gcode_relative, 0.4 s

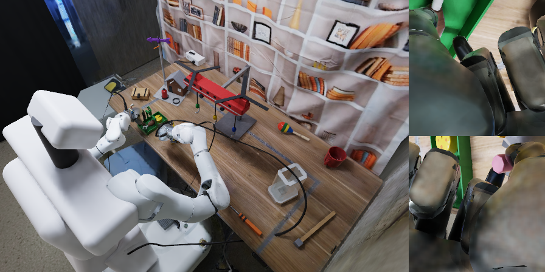R 398 170 85, 64 35 -68, 49 -87 1, 10, tips -38 -152 238, -39 -171 239, -18 -139 143, 9 -133 147, 29 -139 138. L 361 359 57, 24 -12 -96, 49 87 1, 24, tips -13 157 231, -14 190 231, 1 151 133, 23 148 131, 42 154 122. Camera -56 -562 1185, 42 43 -80, 72 -70 0

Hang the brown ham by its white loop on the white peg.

T1 G91 G1 X-0.2 Y0.4 Z-8.8 A0.0 B0.0 C0.0 S0.0
T2 G91 G1 X0.0 Y0.0 Z0.0 A0.0 B0.0 C0.0 S24.0
